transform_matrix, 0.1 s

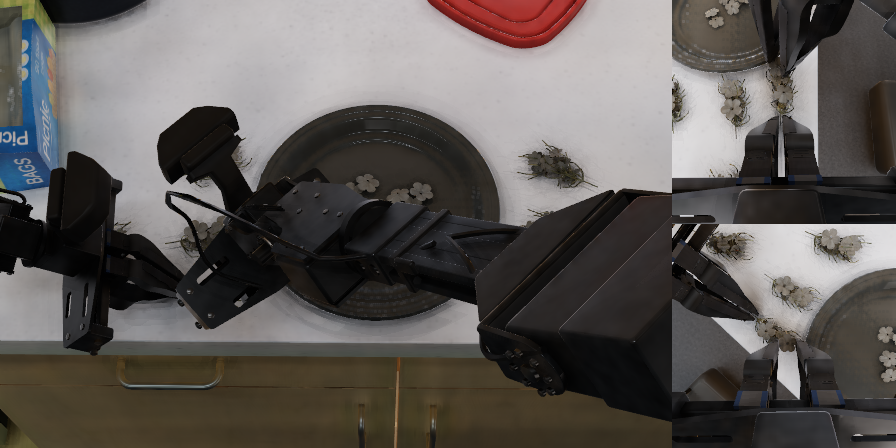R 397 119 40, 29 30 -91, 72 -69 1, 18. L 391 181 16, 6 -74 -67, -100 -8 0, 3. Camera -1 -1 852, 48 5 -88, 3 -100 -4
right matrix: 0.624 0.724 0.294 0.397 0.660 -0.690 0.298 0.119 0.419 0.008 -0.908 0.040; gripper: 0.018
left matrix: 0.047 -0.997 0.059 0.391 -0.664 -0.075 -0.744 0.181 0.747 -0.004 -0.665 0.016; gripper: 0.003

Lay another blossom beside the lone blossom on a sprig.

right matrix: 0.608 0.734 0.302 0.396 0.664 -0.679 0.312 0.126 0.435 0.011 -0.901 0.045; gripper: 0.012
left matrix: 0.046 -0.997 0.060 0.391 -0.663 -0.075 -0.745 0.181 0.747 -0.006 -0.665 0.016; gripper: 0.000
